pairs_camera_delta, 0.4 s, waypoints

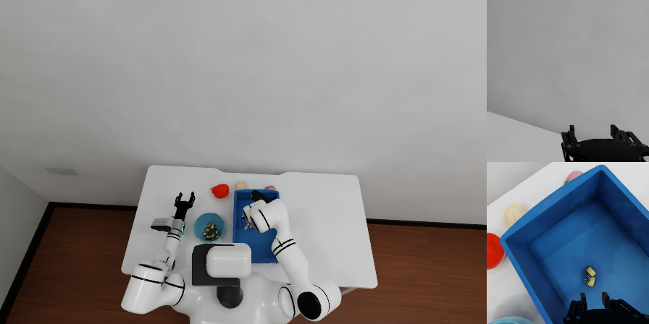R 33 298 1379, -3 35 94, 82 54 -18, 29. L -275 160 1391, 15 -80 58, 93 -9 -36, 62. Camera 1417, 1 -54 -84

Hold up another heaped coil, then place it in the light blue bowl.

R: position x=+3 y=+8 z=+14 rotation rx=-3.1 ry=+5.8 rz=+10.1 grip=+1
